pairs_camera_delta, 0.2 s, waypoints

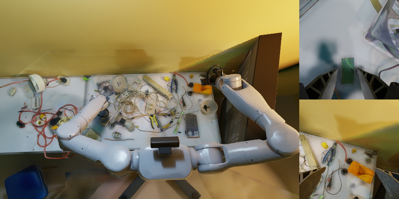R 350 -130 1105, -16 -26 95, 96 -27 8, 82. L -352 50 1386, -18 13 98, 67 -71 22, 33. Camera 1341, -2 -31 -95

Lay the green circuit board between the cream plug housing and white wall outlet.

L: position x=+0 y=+1 z=+2 rotation rx=+0.3 ry=-0.3 rz=+0.3 grip=-33
